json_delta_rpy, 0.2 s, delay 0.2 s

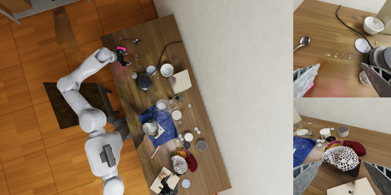R 346 -413 192, 75 28 -61, 35 -94 0, 82. L 301 593 148, 63 -2 -78, 13 -98 13, 83. Camera 324 181 1450, 2 5 -100, 95 -31 0

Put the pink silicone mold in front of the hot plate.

{"left": {"position": {"x": -11.3, "y": 19.2, "z": -10.0}, "rotation": {"roll": -0.7, "pitch": 3.6, "yaw": 7.1}}}
